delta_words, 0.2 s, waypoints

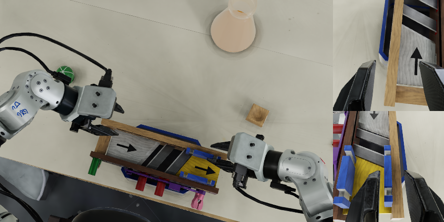R 89 774 123, -82 52 26, 30 -1 95, 21. L -94 771 183, 67 71 -19, -21 -6 -97, 40. Camera 918, 0 97 25, 100 0 0

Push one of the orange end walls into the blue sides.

R left 1 up 1 near 2 tipleft 1 open 1 L left 69 down 8 away 20 tipaway 1 ccw 5 tipleft 15 open 41
